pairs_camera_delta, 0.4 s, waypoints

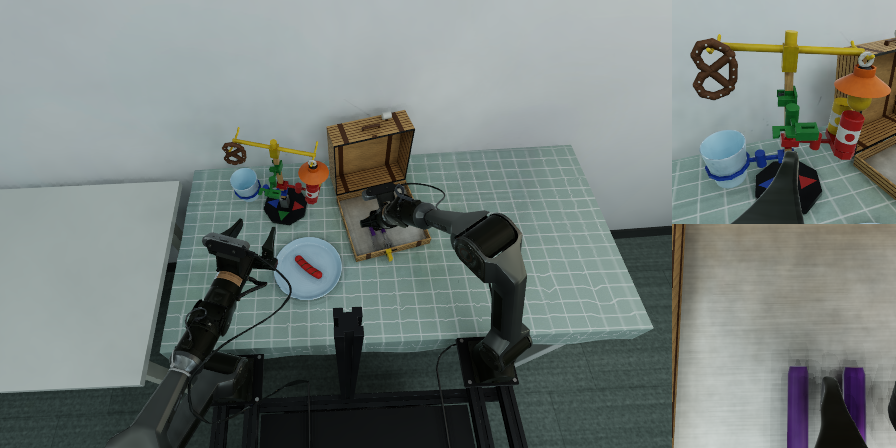R 128 -15 1103, -10 4 99, 97 -24 10, 28. L -172 11 832, 26 -76 60, 96 24 -11, 69. Camera 981, -2 -50 -87

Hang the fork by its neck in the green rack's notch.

R: position x=-2 y=+0 z=+11 rotation rx=-0.3 ry=-0.1 rz=-0.4 grip=-1 | L: position x=+0 y=+0 z=+0 rotation rx=-0.3 ry=+0.2 rz=-0.3 grip=+1
